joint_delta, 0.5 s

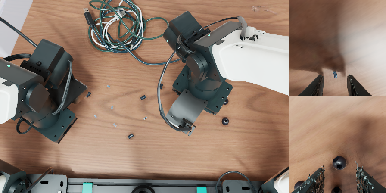R joints 36 95 47 -42 1 -113, 206 -111 32, -1 0 -100, 51 86 0, 34. L joints -23 74 27 -45 1 9, 143 193 25, -1 1 -100, -53 -85 0, 28. Camera -8 -9 685, 32 2 -95, 3 -100 -1

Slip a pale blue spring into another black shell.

R503513486526501506501 L505514500517501442492
